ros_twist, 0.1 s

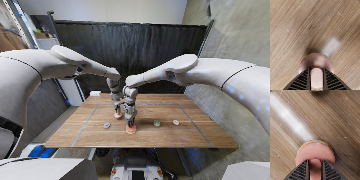R 298 63 60, 0 0 -100, 75 -66 0, 24. L 417 197 80, 0 0 -100, -75 -66 0, 24. Base. Camera -117 29 643, 87 0 -49, 1 -100 1

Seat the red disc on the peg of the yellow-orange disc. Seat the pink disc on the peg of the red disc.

right_twist: {linear: {x: -0.003, y: 0.000, z: -0.020}, angular: {x: 0.00, y: 0.00, z: 0.00}}
right_gripper: {position: 0.017}
left_twist: {linear: {x: 0.000, y: 0.000, z: 0.000}, angular: {x: 0.00, y: 0.00, z: 0.00}}
left_gripper: {position: 0.018}
cmd_vel: {linear: {x: 0.000, y: 0.000}, angular: {z: 0.00}}
